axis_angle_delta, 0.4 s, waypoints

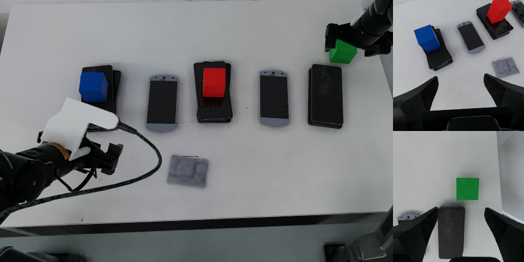R 466 -357 84, 24 -4 -97, -16 -99 0, 92. L 230 196 118, 52 -21 -83, -38 -93 0, 93. Camera -13 11 728, 40 -2 -92, -2 -100 1

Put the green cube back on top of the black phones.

right position: 4.1 -2.2 0.9; rotation: -0.19 -0.97 0.15 3.1; gripper: 9.4
left position: 0.0 0.0 0.0; rotation: 0.45 -0.77 -0.46 0.1; gripper: 9.4
